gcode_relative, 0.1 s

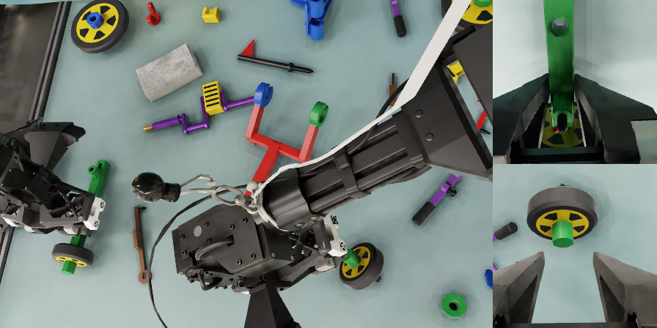R -131 -119 82, 14 -49 -86, -28 81 -51, 36. L -99 279 31, -16 1 -99, -2 -100 -1, 16. Camera -244 -205 707, 34 29 -89, 10 -96 -27

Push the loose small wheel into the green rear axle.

T1 G91 G1 X1.1 Y-3.9 Z-4.2 A-0.2 B0.9 C0.4 S35.9
T2 G91 G1 X0.0 Y0.0 Z0.0 A0.0 B0.0 C0.0 S3.2
